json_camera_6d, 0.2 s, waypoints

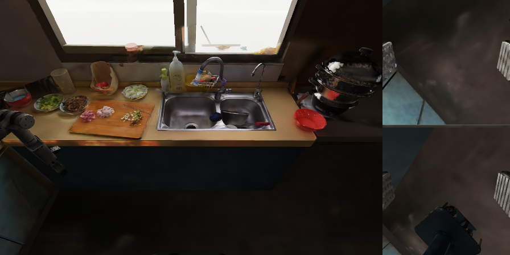R 820 304 696, -28 40 87, 61 78 -16, 81. L -592 189 816, -1 69 73, 85 38 -35, 81. Base. Camera 1009, 1 -68 -73
{"right": {"position": [0.820, 0.304, 0.696], "rotation": [0.745, -0.483, 0.460, 0.606, 0.779, -0.164], "gripper": 0.081}, "left": {"position": [-0.592, 0.189, 0.816], "rotation": [0.520, -0.617, 0.591, 0.854, 0.384, -0.351], "gripper": 0.081}, "base": [0.000, 0.000, 0.000]}

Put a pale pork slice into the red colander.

{"right": {"position": [0.820, 0.304, 0.696], "rotation": [0.736, -0.490, 0.467, 0.616, 0.771, -0.161], "gripper": 0.081}, "left": {"position": [-0.592, 0.189, 0.815], "rotation": [0.514, -0.620, 0.593, 0.858, 0.381, -0.345], "gripper": 0.081}, "base": [0.020, 0.000, 0.000]}
